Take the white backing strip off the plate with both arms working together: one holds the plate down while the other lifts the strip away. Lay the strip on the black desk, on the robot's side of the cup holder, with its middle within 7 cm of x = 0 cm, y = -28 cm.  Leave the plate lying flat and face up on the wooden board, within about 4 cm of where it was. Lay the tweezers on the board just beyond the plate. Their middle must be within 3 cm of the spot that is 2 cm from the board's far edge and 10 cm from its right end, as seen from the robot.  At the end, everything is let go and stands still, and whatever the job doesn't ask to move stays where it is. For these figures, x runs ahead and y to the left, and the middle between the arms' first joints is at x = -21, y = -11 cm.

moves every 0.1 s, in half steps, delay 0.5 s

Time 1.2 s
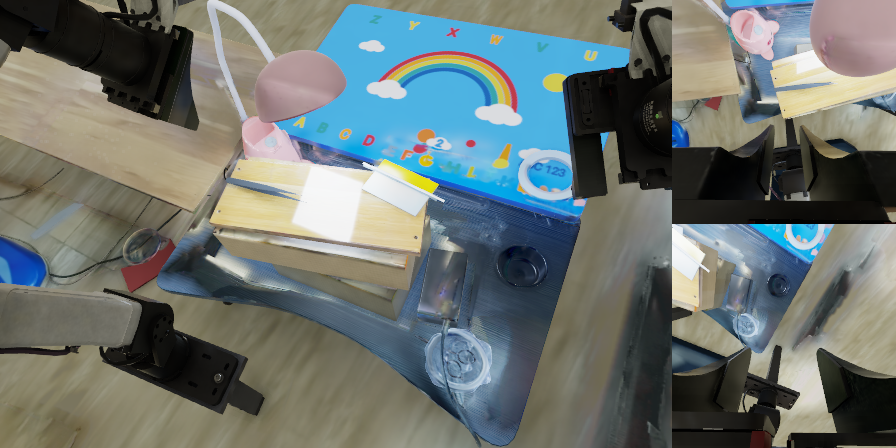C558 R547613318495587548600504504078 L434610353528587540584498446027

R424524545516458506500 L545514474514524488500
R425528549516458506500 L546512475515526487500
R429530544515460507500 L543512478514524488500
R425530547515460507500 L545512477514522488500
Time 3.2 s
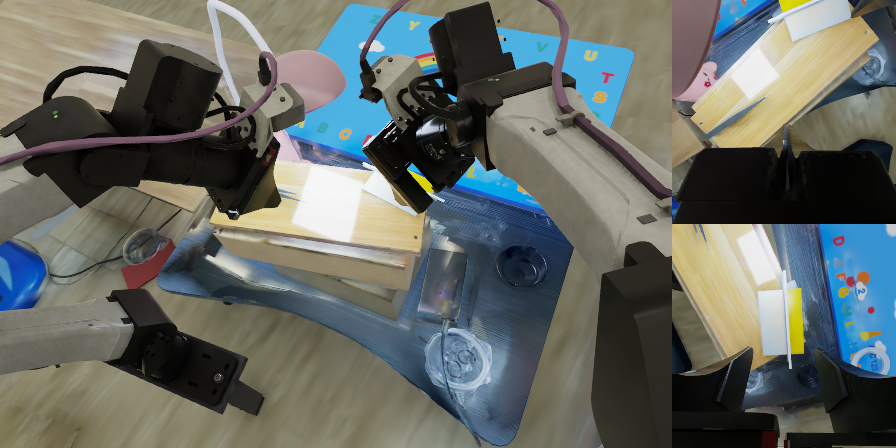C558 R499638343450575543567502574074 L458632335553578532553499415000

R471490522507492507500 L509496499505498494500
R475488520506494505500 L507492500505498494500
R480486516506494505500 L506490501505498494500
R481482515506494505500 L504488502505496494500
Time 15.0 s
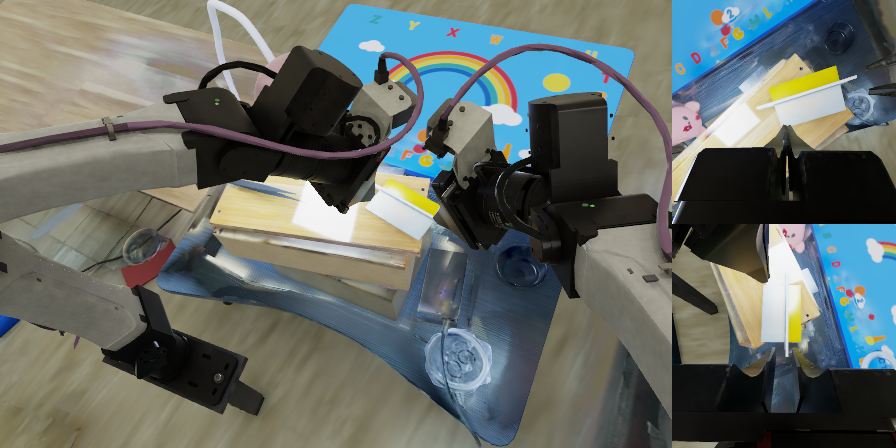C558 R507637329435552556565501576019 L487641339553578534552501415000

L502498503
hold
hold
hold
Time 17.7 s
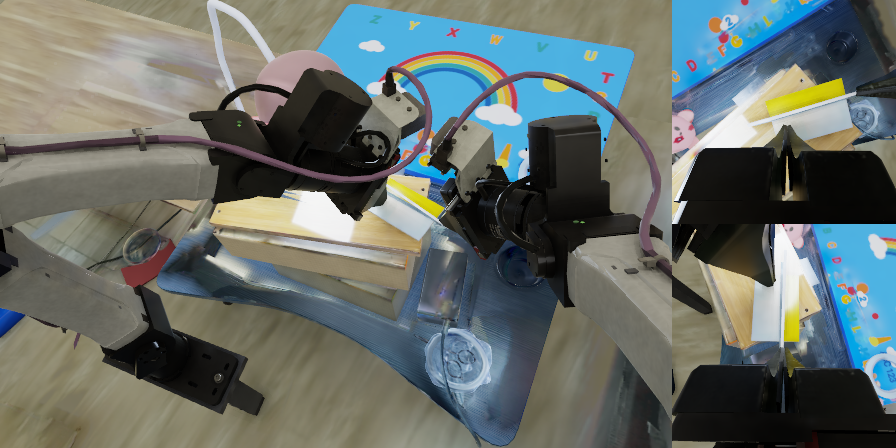C558 R507645330434550556565500576000 L490647341556574537554501416000

R501464502 L492508496
R501454504 L492508496
R500448507 L492508496
R500444507507502500500 L492508496
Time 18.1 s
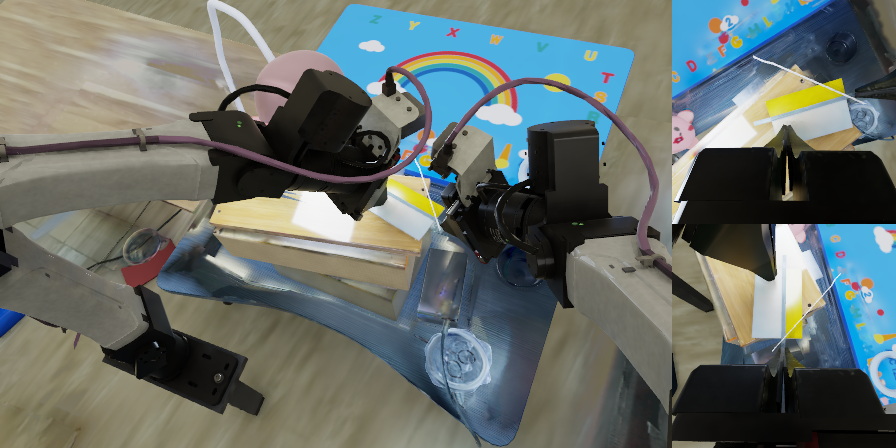C558 R508647329435551556565501576000 L490647341556574537554501416000

R500444507507502500500 L492508496
R502444506 L492508496
R502452506 L492508496
R501458504 L492508496
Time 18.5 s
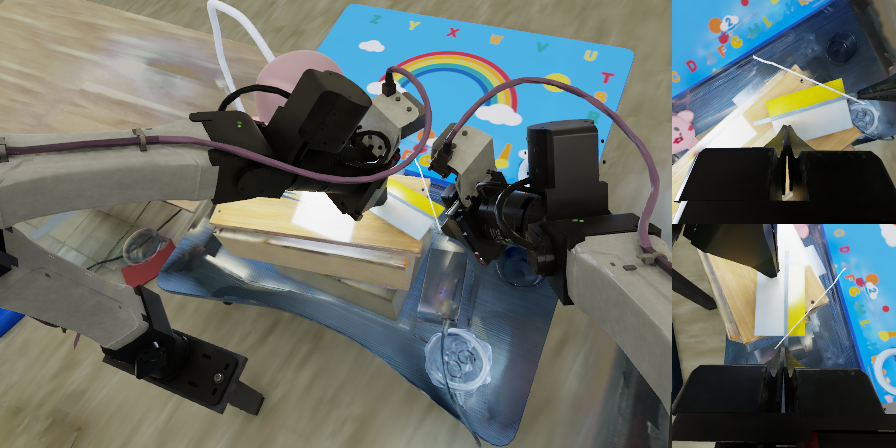C558 R508647329435553554565503576000 L490647341556574537554501416000

R501464504 L495506496
R501462504 L495506496
R502462506 L496506498
R500462507 L496504498
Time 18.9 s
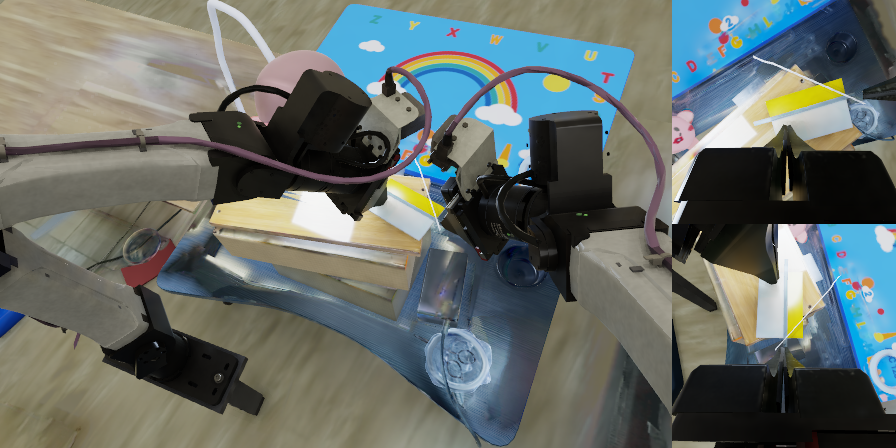C558 R508643329435552555565502576000 L490647341556574537554501416000

R500466507 L496504498
R501482504 L496504498
L496504498
R501504497 L496504498
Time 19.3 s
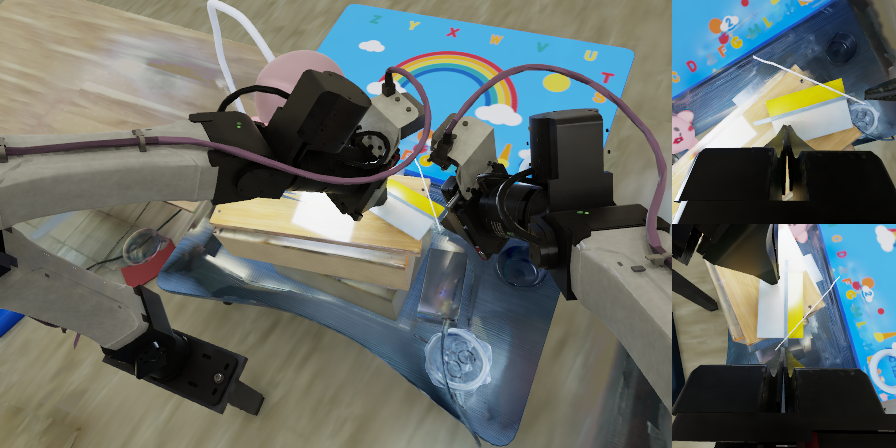C558 R508643329435553554565503576000 L490647341556574537554501416000

L496504498
L496504498
L496504498
L496504498
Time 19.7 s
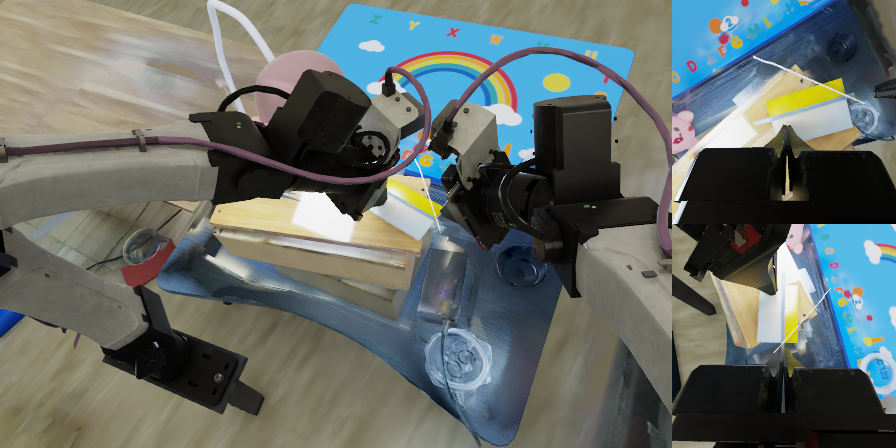C558 R508638330435550556565500576000 L490647341556574537554501416000

R498500504501510502517 L496504498
R497500507502518503517 L496504498
R496498512506532505514 L496504498
R493500515510540508500 L496504498
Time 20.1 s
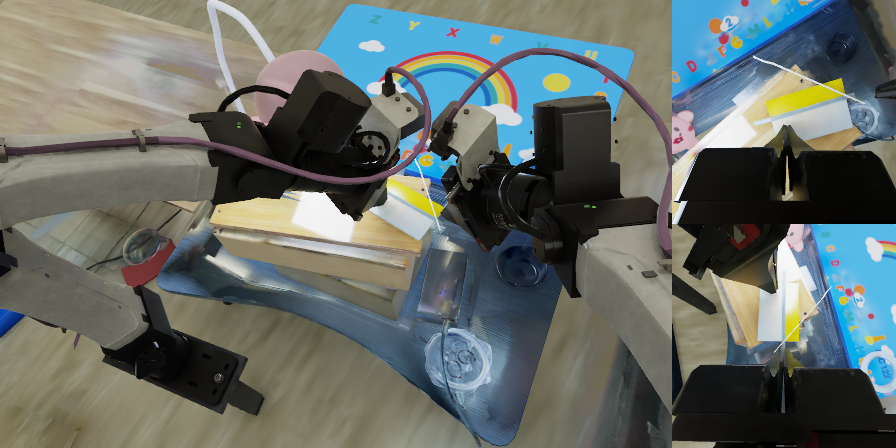C558 R508638329435551556565500576000 L490647341556574537554501416000

R495500521514548510500 L496504498
R499494527517556510500 L496504498
R504488534518560512500 L496504498
R506482537521562512500 L496504498
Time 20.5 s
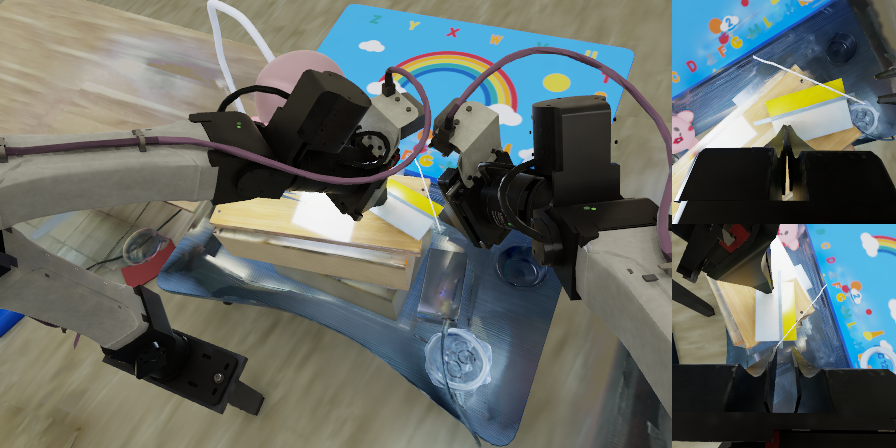C558 R508638330438551559570501572016 L490647341556574537554501416000

R509482538522562514500 L496504498
R511482534521562512500 L496504498
R513482530520554511500 L496504498
R516484527520548511500 L496504498
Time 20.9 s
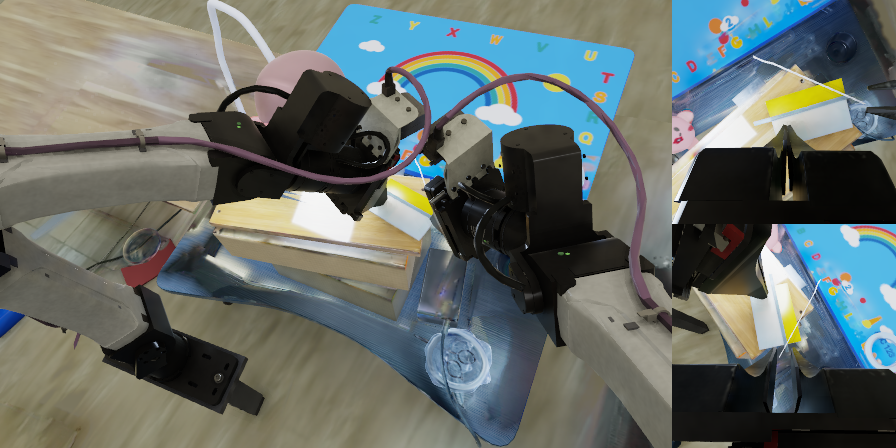C558 R506640330450549571582501557017 L490647341556574537554501416000

R519492521515534507500 L496504498
R517500515511524505500 L496504498
R512504511507514503500 L496504498
R507508507507508503500 L496504498
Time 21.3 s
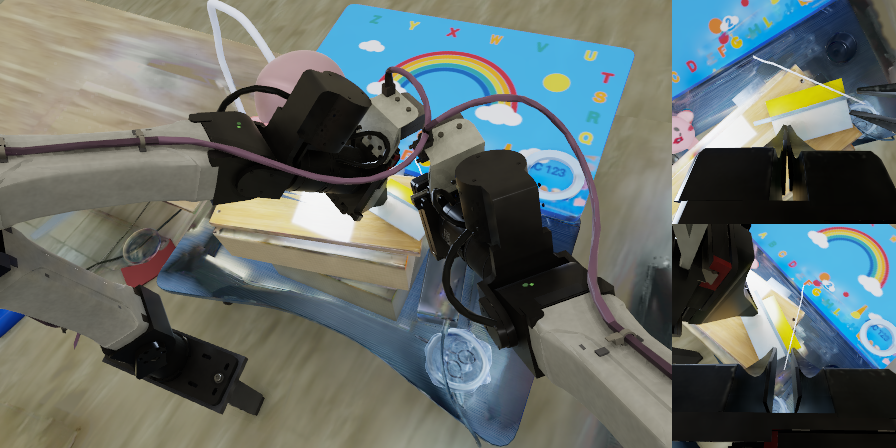C558 R504639333468544584594502535017 L490647341556574537554501416000

R503510505504506502500 L496504498
R501510504504504502500 L496504498
R499508503 L496504498
R498502504 L496504498
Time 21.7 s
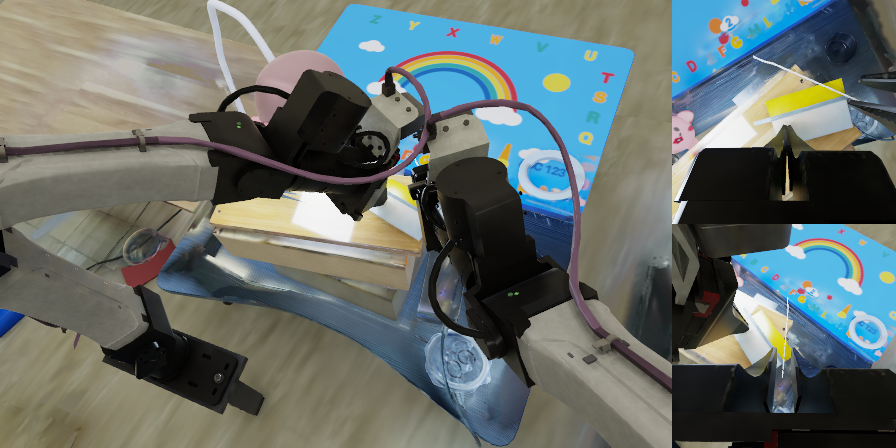C558 R505636335480538590598502521017 L490647341556574537554501416000

R498498504 L496504498
R498496504 L496504498
L496504498
L496504498
